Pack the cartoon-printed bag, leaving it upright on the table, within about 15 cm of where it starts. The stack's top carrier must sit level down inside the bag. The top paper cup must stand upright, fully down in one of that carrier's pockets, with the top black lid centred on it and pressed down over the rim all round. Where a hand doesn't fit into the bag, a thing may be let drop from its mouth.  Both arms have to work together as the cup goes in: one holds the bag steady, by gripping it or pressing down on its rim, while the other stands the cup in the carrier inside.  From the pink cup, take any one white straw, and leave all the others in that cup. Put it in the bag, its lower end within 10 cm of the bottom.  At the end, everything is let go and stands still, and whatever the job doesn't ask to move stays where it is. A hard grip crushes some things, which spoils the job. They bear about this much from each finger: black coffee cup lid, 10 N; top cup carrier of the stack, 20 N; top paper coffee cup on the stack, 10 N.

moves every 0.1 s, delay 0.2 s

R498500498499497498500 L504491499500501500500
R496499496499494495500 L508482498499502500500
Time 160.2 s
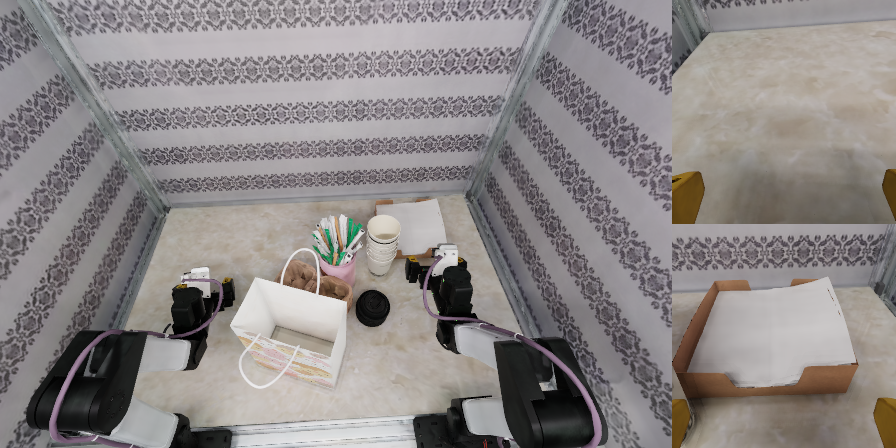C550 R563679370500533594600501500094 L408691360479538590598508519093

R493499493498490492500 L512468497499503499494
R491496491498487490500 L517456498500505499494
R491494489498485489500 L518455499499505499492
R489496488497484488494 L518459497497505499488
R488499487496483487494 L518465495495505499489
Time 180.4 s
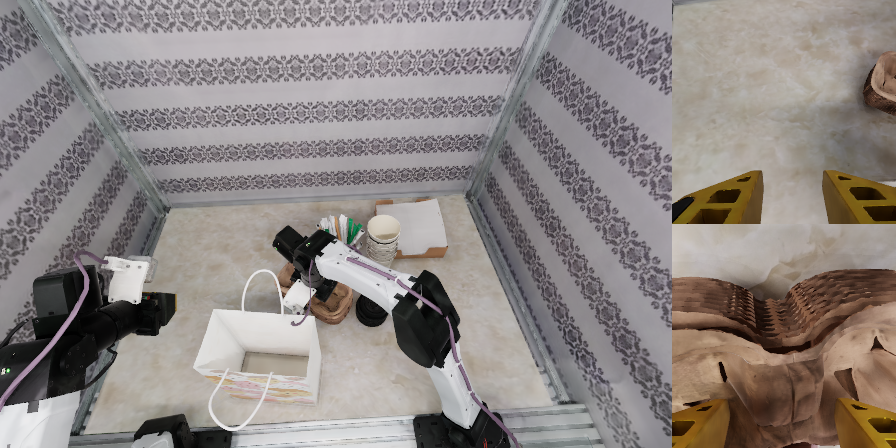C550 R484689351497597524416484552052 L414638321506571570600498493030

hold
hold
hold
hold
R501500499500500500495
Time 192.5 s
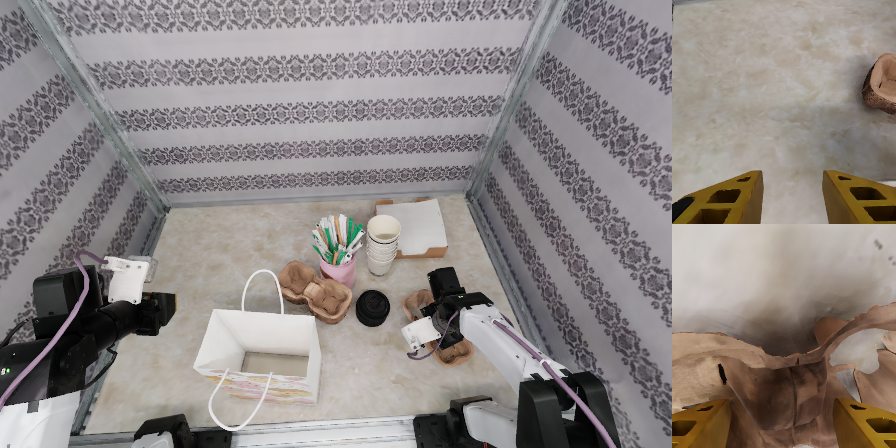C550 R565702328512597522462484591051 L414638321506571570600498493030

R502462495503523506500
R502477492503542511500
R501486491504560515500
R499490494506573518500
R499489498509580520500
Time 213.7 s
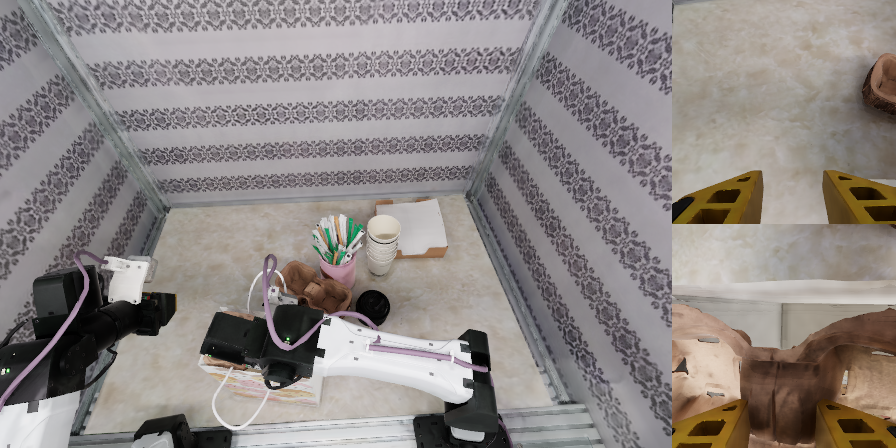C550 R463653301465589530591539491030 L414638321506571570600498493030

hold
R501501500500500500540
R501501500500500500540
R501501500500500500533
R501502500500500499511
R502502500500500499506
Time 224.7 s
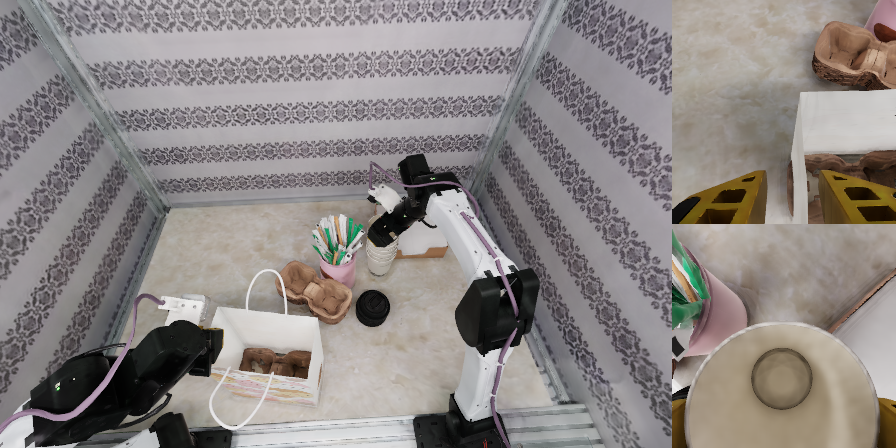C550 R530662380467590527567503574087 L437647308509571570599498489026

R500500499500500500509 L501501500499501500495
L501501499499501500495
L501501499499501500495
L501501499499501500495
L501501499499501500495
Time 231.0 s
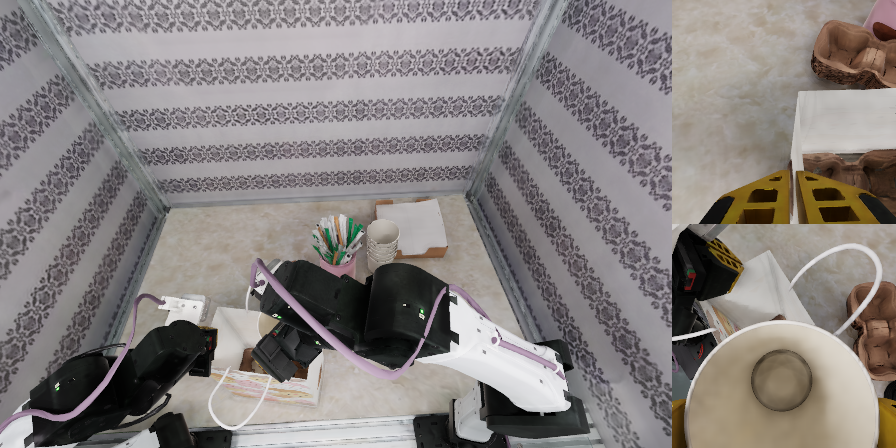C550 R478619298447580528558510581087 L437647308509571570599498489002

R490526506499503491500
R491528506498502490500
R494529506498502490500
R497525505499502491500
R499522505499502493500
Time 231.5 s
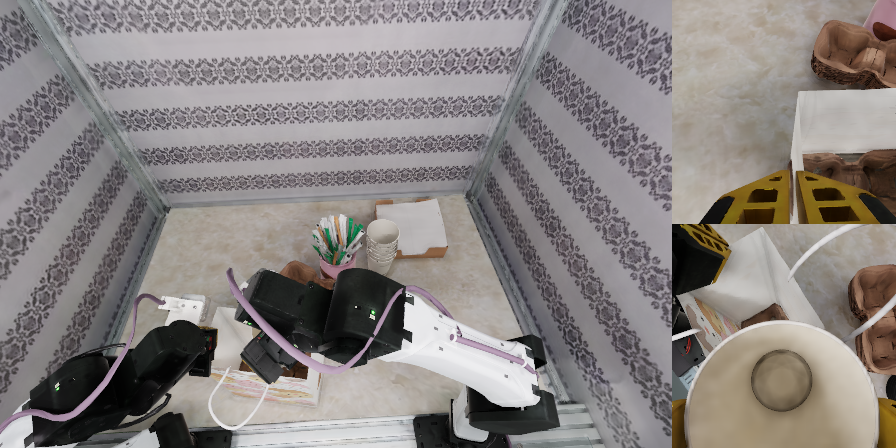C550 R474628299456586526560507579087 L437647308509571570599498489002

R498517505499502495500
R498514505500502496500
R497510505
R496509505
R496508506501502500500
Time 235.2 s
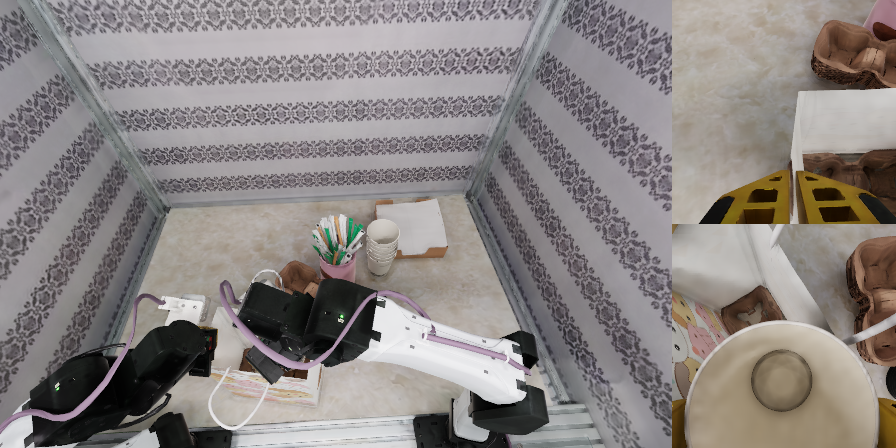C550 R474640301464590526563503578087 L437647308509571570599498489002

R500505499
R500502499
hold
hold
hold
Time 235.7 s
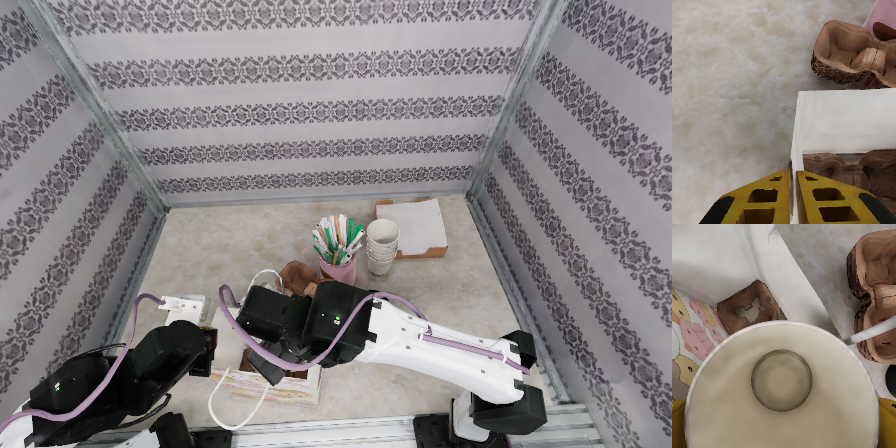C550 R475642301466590525562502578087 L437647308509571570599498489002

R500500498
R500500498500500501500
R500500497501500502500
R500501495
R499501496
R498500498
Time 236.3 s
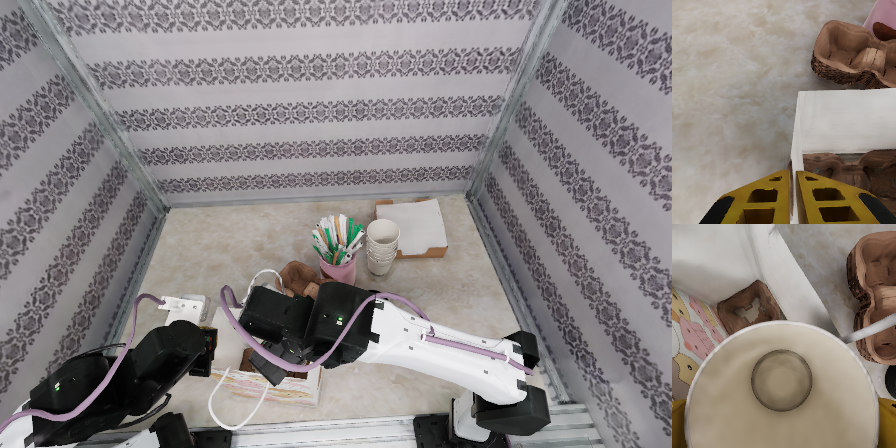C550 R475642301465590526562502579087 L437647308509571570599498489002

R497501498
R498502498
R498502498
R498502498
R499501498
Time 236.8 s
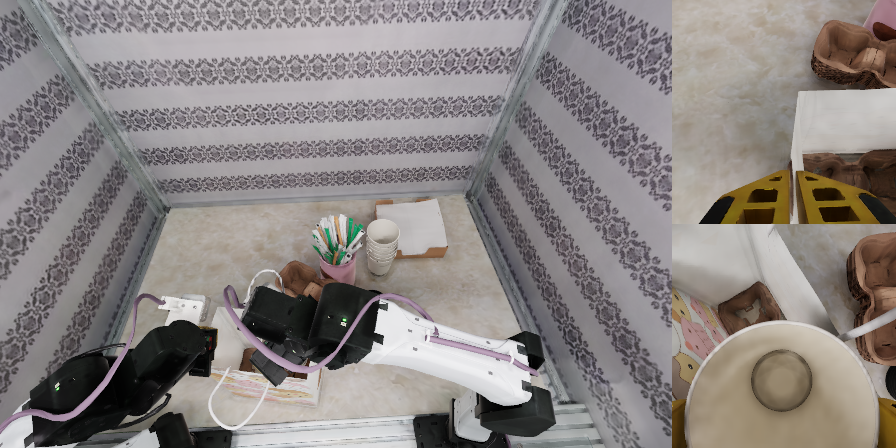C550 R475642301464590526562502579087 L437647308509571570599498489002

hold
hold
hold
hold
hold
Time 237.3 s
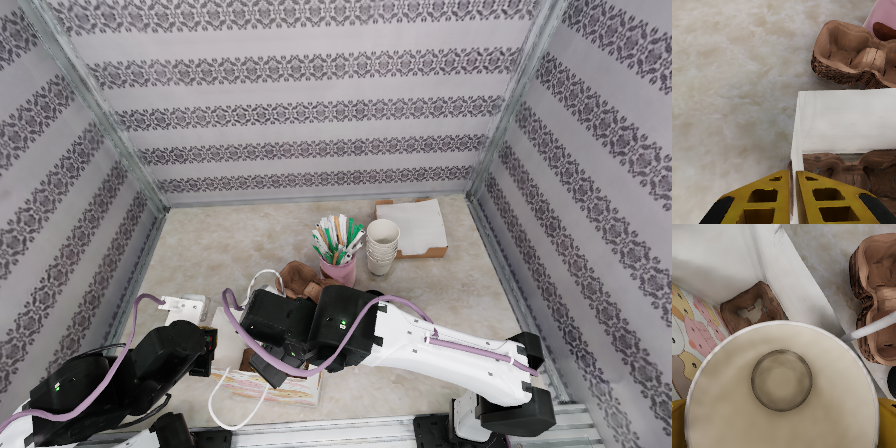C550 R475642300464589526561502579087 L437647308509571570599498489002

hold
hold
R500501500500500500514
R499501500500500500506
R499501500500500500505
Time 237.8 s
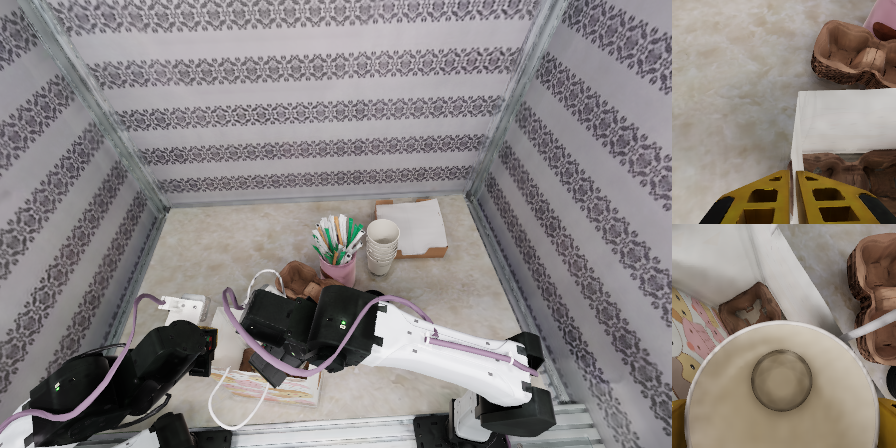C550 R475642300464589526562502578088 L437647308509571570599498489002

hold
hold
hold
hold
hold
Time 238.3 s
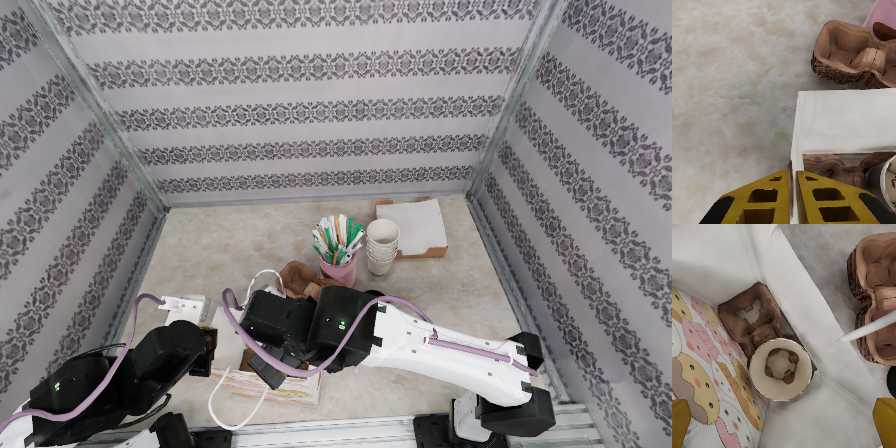C550 R475642300464589526562502578093 L437647308509571570599498489002

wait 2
R500492500501500501500 L500500500500500500507
R500484500 L500500500500500500507
R509475503502500504500 L500500500500500500519
R518470506503500506500 L500500500500500500515
R534483510504500505500 L500497500500500500517
R546488512505500506500 L500494500500500500510
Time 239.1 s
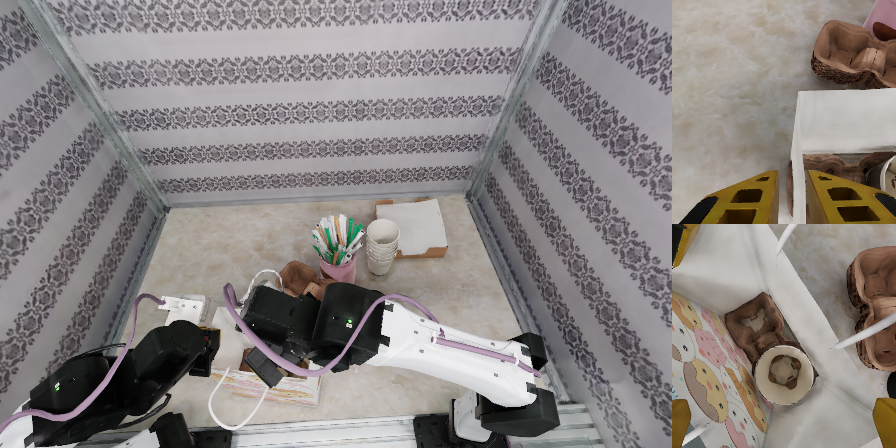C550 R474638300460587528562504578093 L437647308509571570599498489017

R550494515506500506500 L500491500500500500505
R542496517506498508500 L498485501
R535500517506497508500 L496481501
R529503515505495507500 L494480501
R525508515503494506500 L487486503498502502500
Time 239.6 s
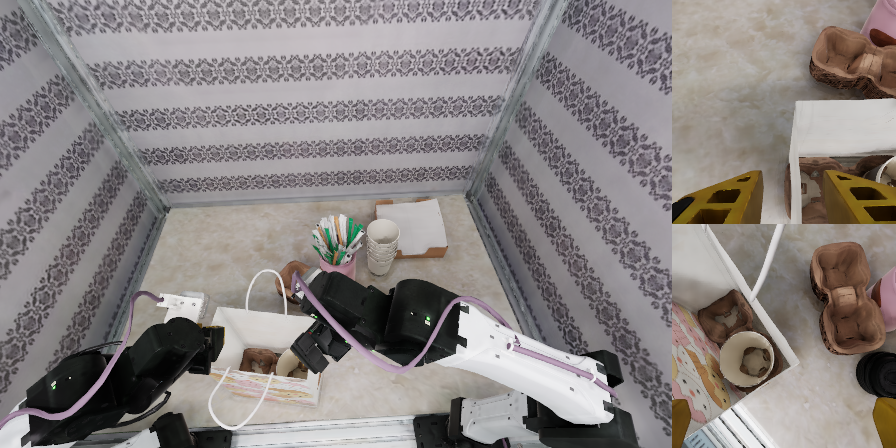C550 R493635306456583535566503575093 L437644309509570571599497490030

R522512516502494505500 L480492506498503503500
R518513515501493504500 L480497505498504503500
R513518514500492503500 L484495506499508501500
R509521515500492502500 L487493508501510500500
R508524515499492502500 L487493511502510499500
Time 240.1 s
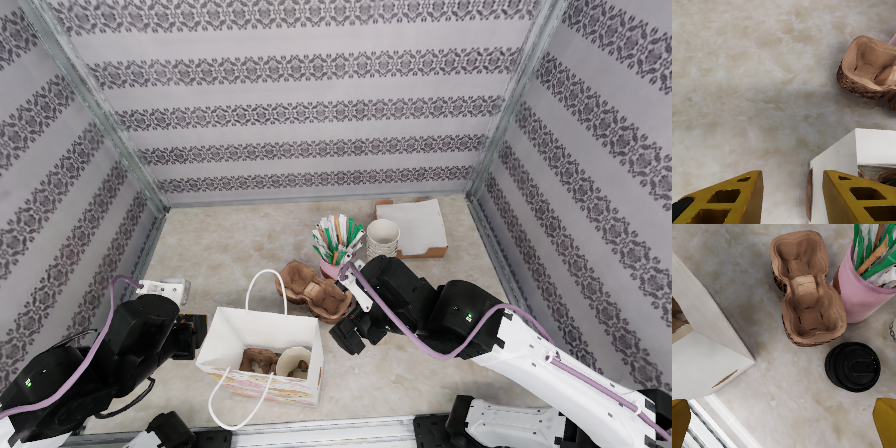C550 R508642315455581539568503573093 L429641312502572569600500498030

R507526516499492501500 L491493512502513499500
R506526517499493501500 L493493513503514499500
R505527518499493501500 L494493515503514499500
R505528519498493500500 L494493517503515499500
R506531521498493500500 L493492519504514499500
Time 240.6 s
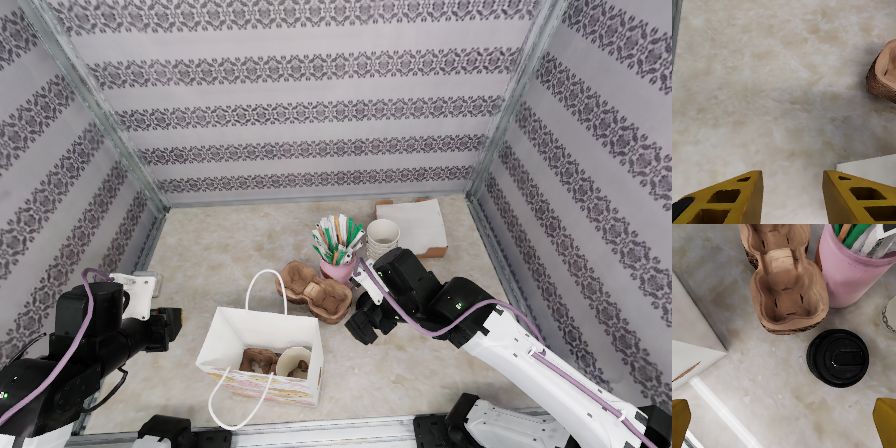C550 R515655323459584536568502573093 L416640315499573568600500502030

R505534521497493499500 L492489519505514499500
R505536521497493499500 L500486515507513499500
R505535521497493499500 L507485511507513499500
R505533521497494500500 L512486507507511499500
R501524515498494501500 L511486506507509499500
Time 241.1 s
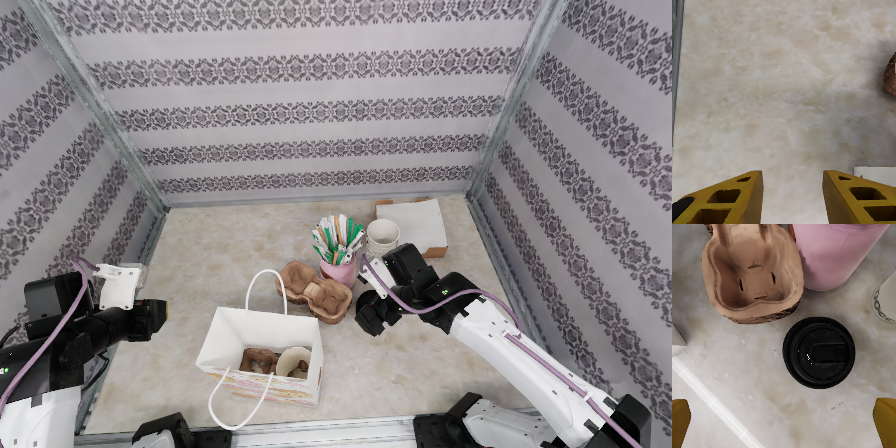C550 R521668331464587533569501573093 L408642319502575566600499498030

R500520513498494501500 L508487505506507500500
R499517511498494502500 L507488505506506500500
R500518511498495501500 L506489504505504500500
R501518508497495501500 L504493503503503499500
R499515506497495502500 L502496502
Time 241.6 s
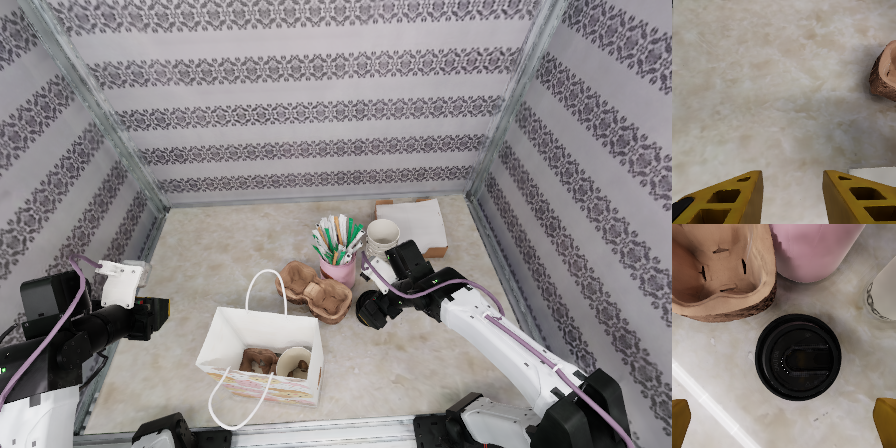C550 R524677337467589531568500573093 L410639320507573568600499491030

R499513505497496502500
R499513503497496502500
R498513502497496502500 L499502500
R499513503497496502500 L499502500
R499513503496496502500 L499502500
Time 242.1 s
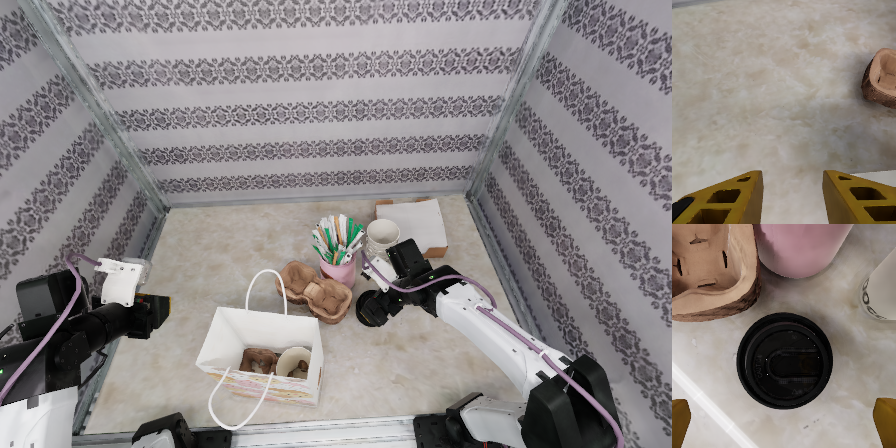C550 R525681340469590530568499573093 L412638321509571570599498488030

R498511501496496502500 L499502500
R497508499497496503500 L499502500
R496506498497496503500
R496505498497496503500
R496505498497496503500
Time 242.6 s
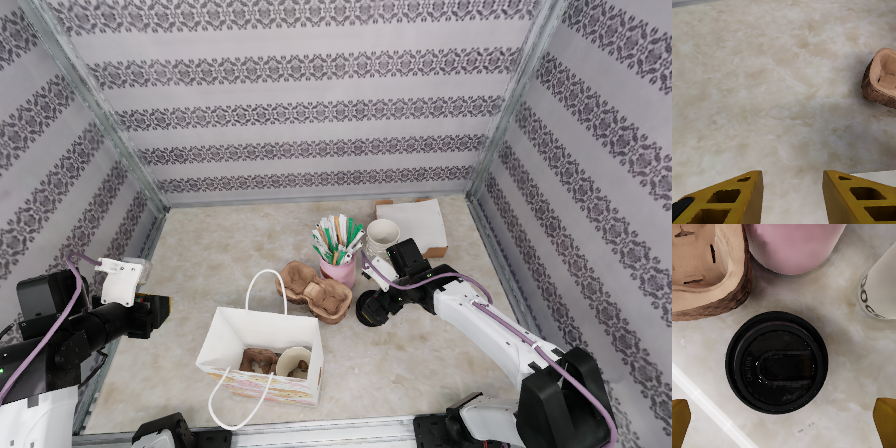C550 R526684341470590530568499573093 L412638321509571570599498488030

R497505498497496503500
R497505498497497503500
R497503498498498502500
R498502498
R499501498
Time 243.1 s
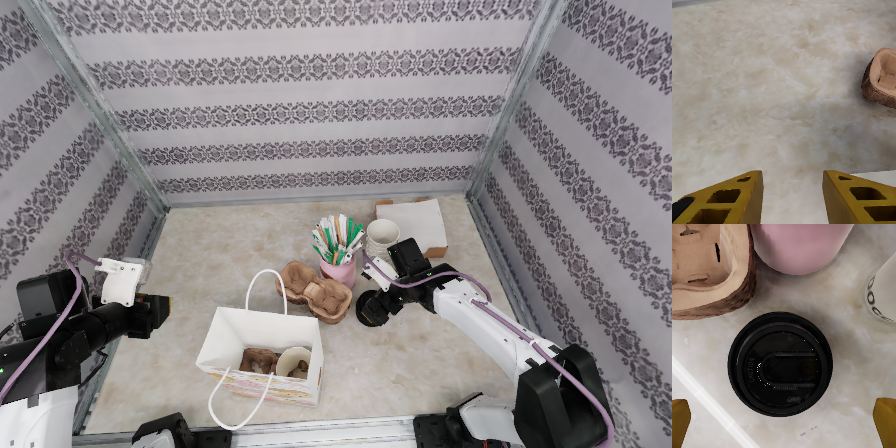C550 R526684341467590527566501575093 L412638321509571570599498488030

hold
hold
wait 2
R500504502500500501500
R499508503501500502500
R497516505501500504500
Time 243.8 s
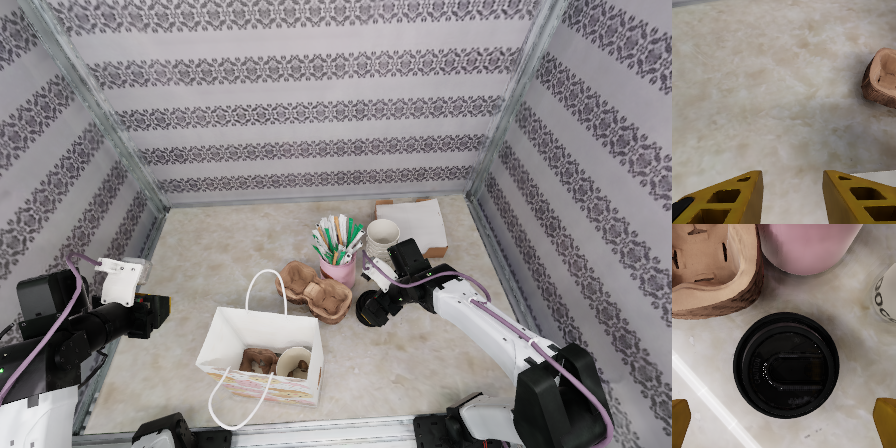C550 R525685341466590526565503576093 L412638321509571570599498488030

R496519508502500506500
R495514509502500506500
R494510511504500506500
R493506511504500506500
R495508510504500505500
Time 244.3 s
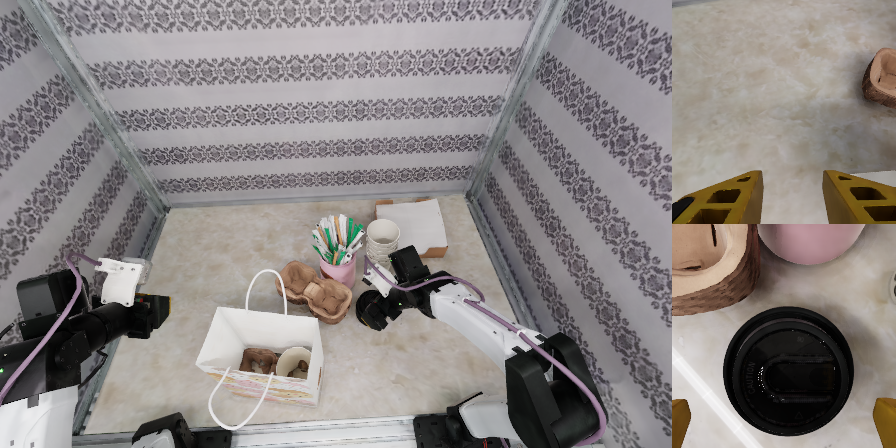C550 R525692341463589525565506575093 L412638321509571570599498489030

R496506508503500504500
R497504506502500503500
R497504506502500503500
R498504505
R499506503
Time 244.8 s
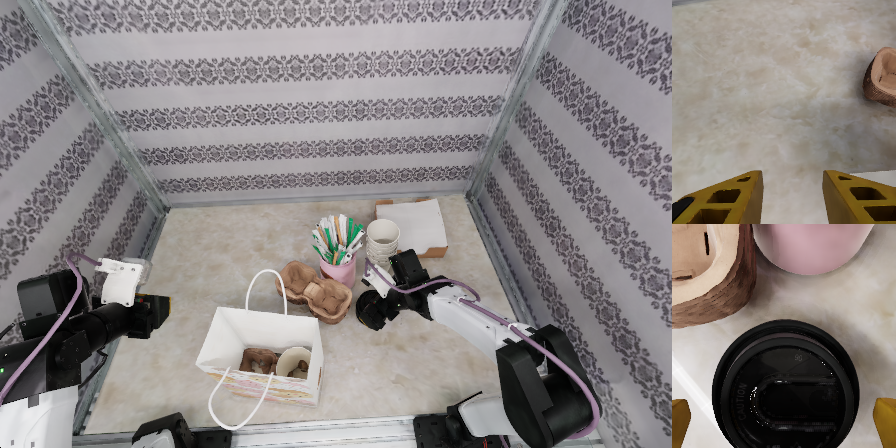C550 R524696343459587527565507576093 L411638321509571570599498489030

R499507502
R499505503
R499502503
R499499503
R499498503
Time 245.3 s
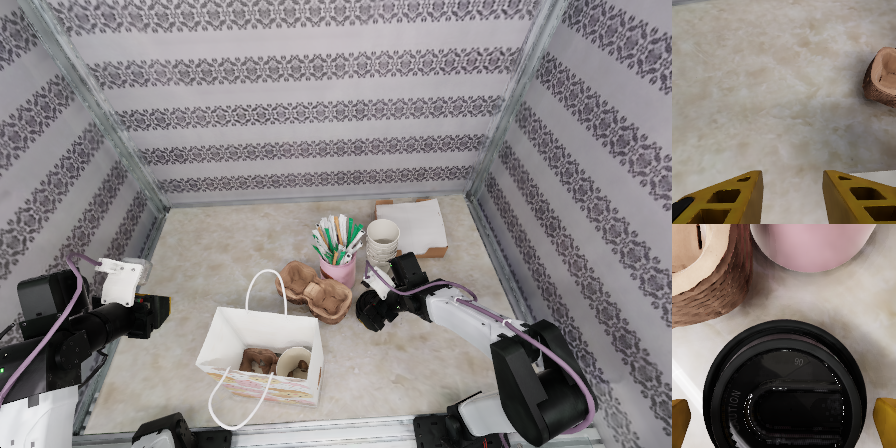C550 R523698343458587527565507576093 L411638321509571570599498489030

R500499502
R500499502
hold
hold
hold
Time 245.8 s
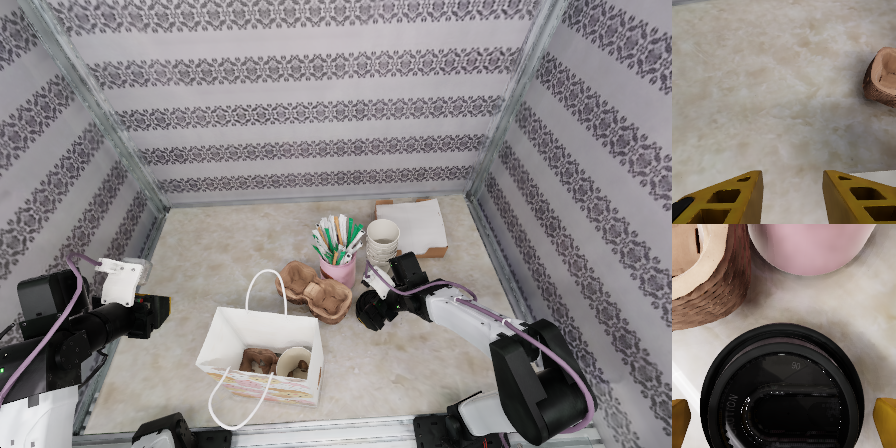C550 R523698343457586528565507576093 L411638321509571570599498489030

hold
R500500500500501500495
R500500500500501500495
R500500500500501500495
R500500500500500500495
R500500500500500500495
R500500500500500500495
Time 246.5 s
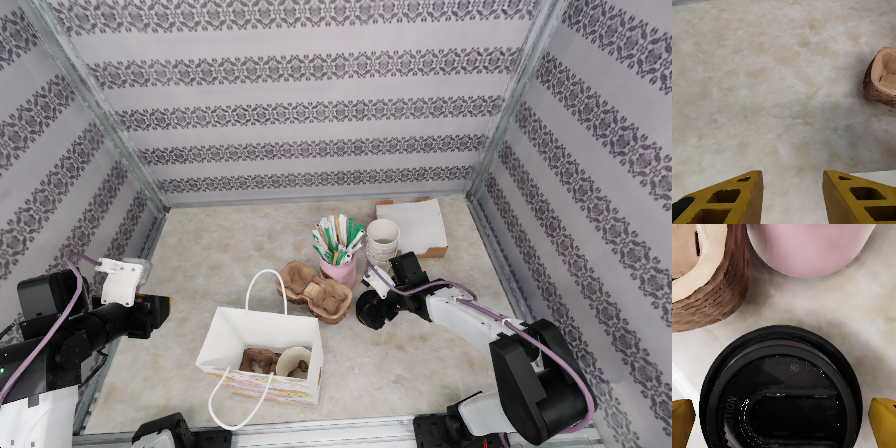C550 R523698344457586528565507576087 L411638321509571570599498489030

R500500500500500500495
R500500500500500500495
R500500500500500500495
R500500500500500500495
R500500500500500500495
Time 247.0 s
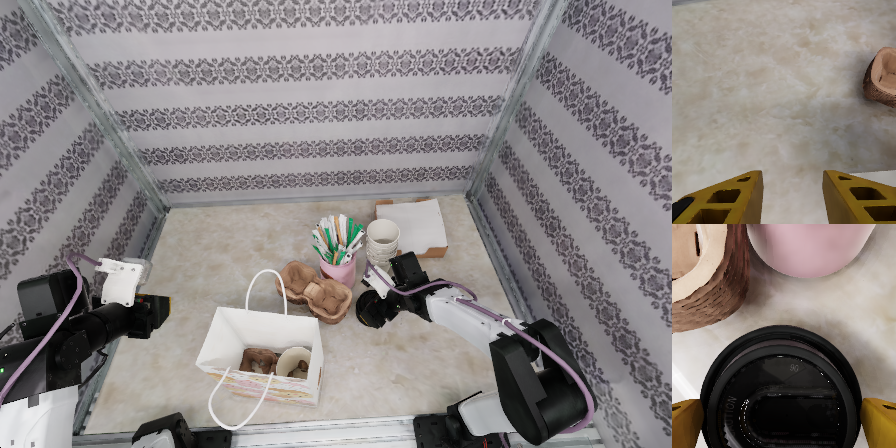C550 R523698344457586528565507576078 L411638321509571570599498489030

R500500500500500500495
R500500500500500500495
R500500500500500500495
R500500500500500500509
hold
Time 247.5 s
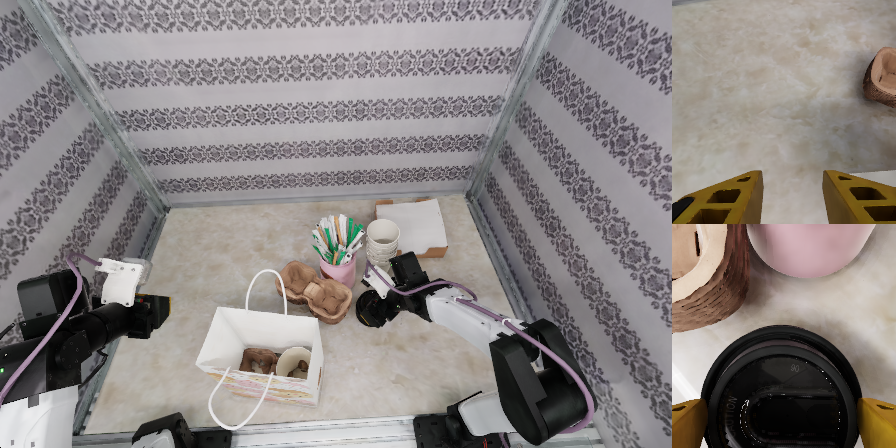C550 R523698344457586528565507576074 L411638321509571570599498489030

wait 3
R500496500
R501492499
R503478497
R506464494
R503446485
R497432479502500502500
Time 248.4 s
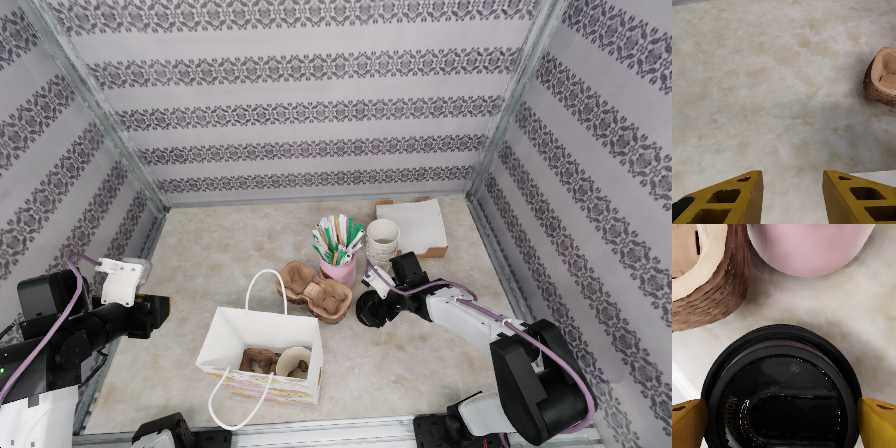C550 R524697343458586528565508576075 L411638321509571570599498489030

R489428467502499502500
R485432458500499502500
R484437452499500501500
R488439453
R490439454499504499500
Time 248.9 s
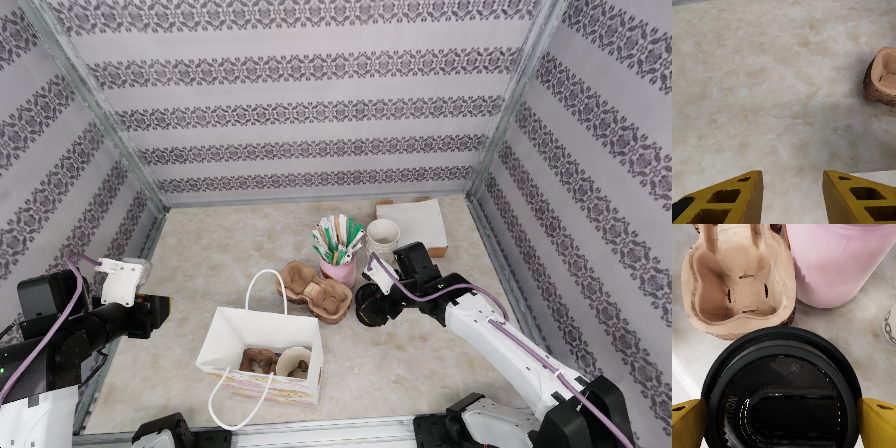C550 R519674335452582531562507578075 L411638321509571570599498489030

R491438456500505499500
R493439456500506500500
R495439457501507500500
R493444460501508498500
R491449464501508497500
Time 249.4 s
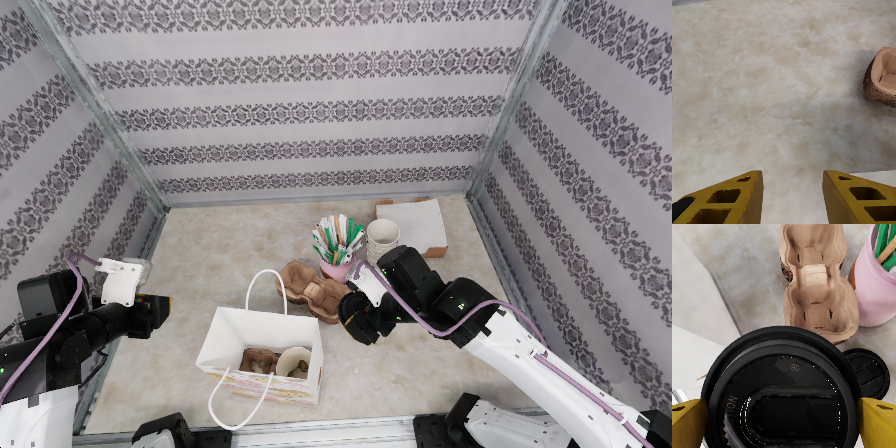C550 R509650317447580528558509581075 L411638321509571570599498489030

R486463474500509494500
R482478484498510492500
R485488491499510491500
R482492494499509491500
R479492495500507491500
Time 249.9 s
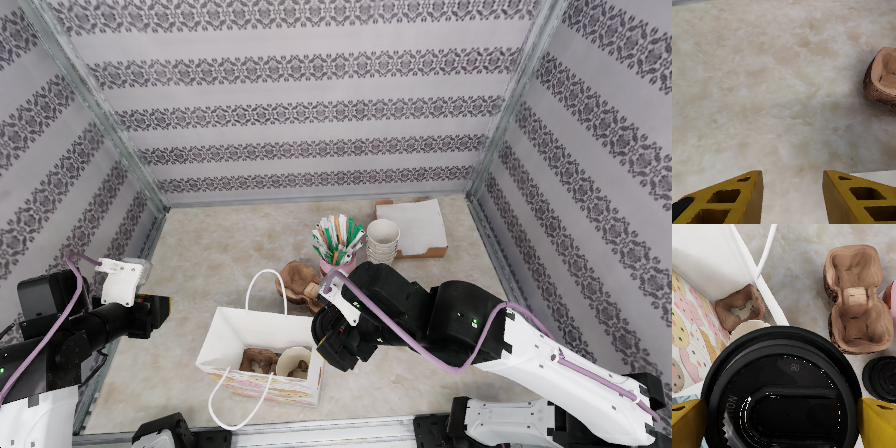C550 R497633303447581526557510582075 L411638321509571570599498489030

R473492496500506492500
R485494499501505493500
R488497499502505493500
R489497499502504493500
R484496498502503494500
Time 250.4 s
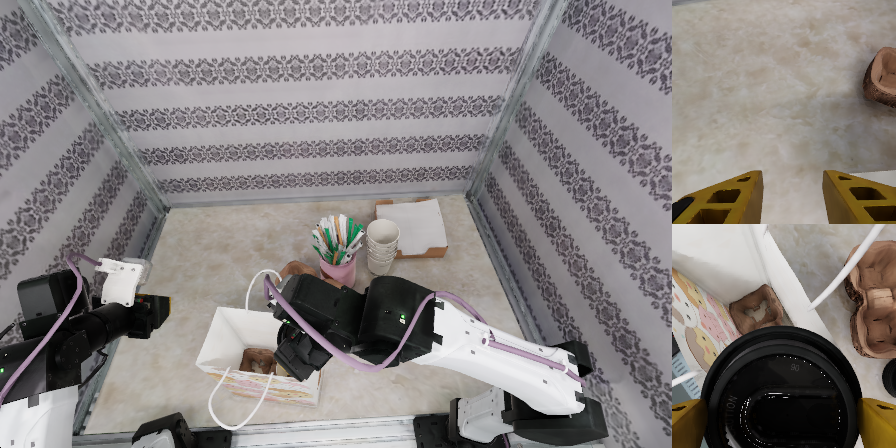C550 R483633299456586524560508580075 L411638321509571570599498489030

R492498500502503494500
R498502502503503494500
R502502503503503495500
R499502504503503496500
R500501504504502496500
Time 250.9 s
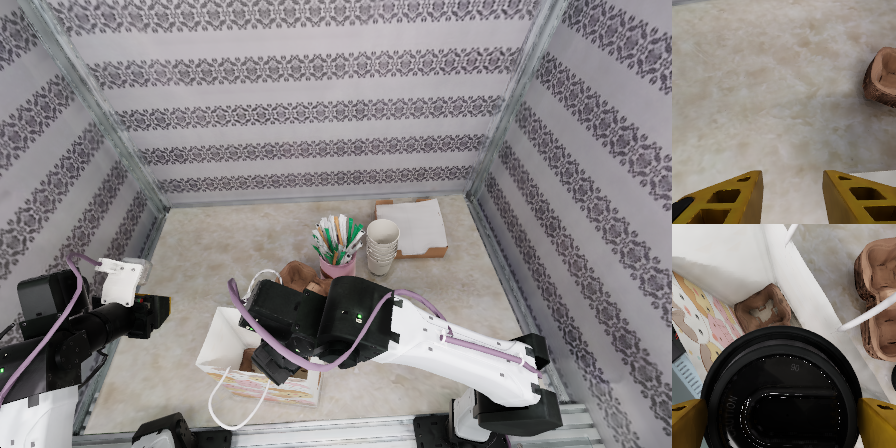C550 R476635298460589522561507579075 L411638321509571570599498489030

R500500504504502497500
R502499503504502498500
R501500504504502498500
R500502504504502498500
R498504505504502497500
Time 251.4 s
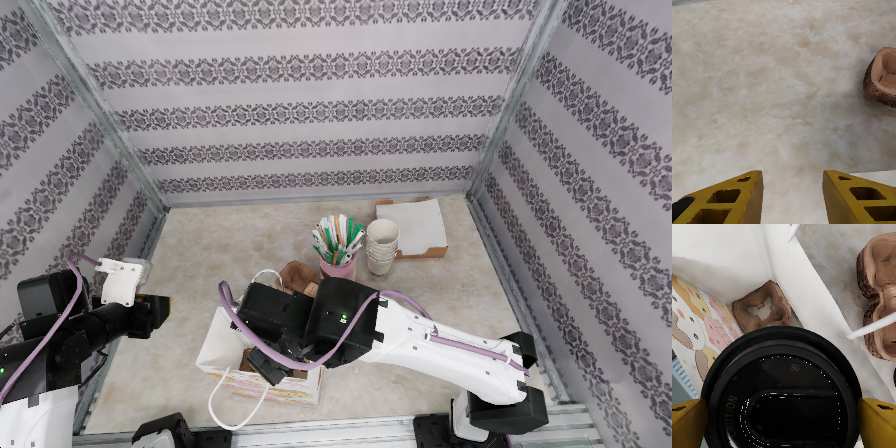C550 R474638298463590522561506579075 L411638321509571570599498489030

R498504505504502498500
R499503505504502498500
R500500504504502499500
R501499504504501499500
R501500504504502498500
R501500504504501498500
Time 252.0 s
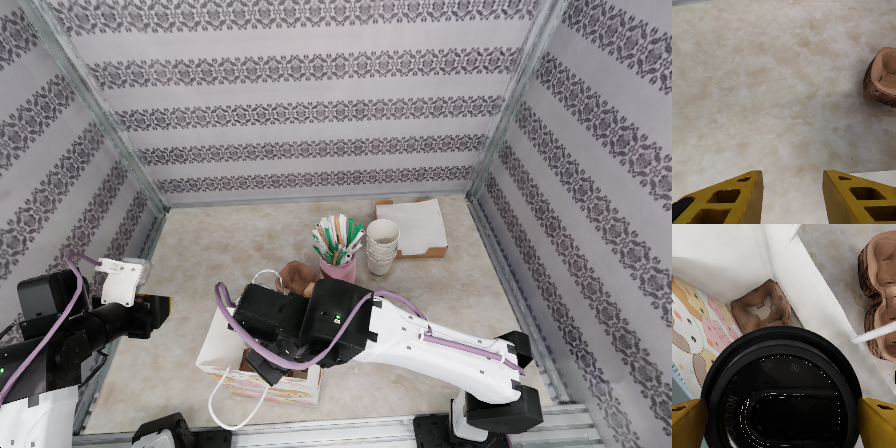C550 R473639299464591522561506579075 L411638321509571570599498489030

R501500503504501499500
R501499502503501499500
R501499501
R501499501
hold
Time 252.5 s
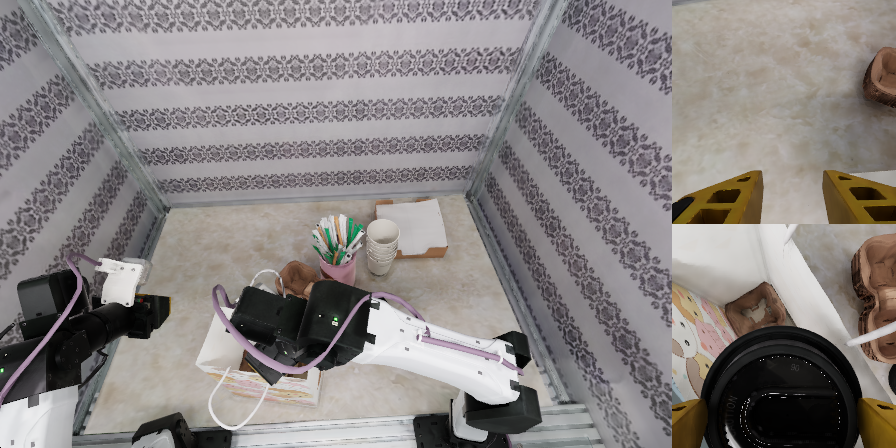C550 R473639299465590525562503578075 L411638321509571570599498489030

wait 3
R501501499
R502502499
R502505499
R503508499
R503506499
R503501499500500503500
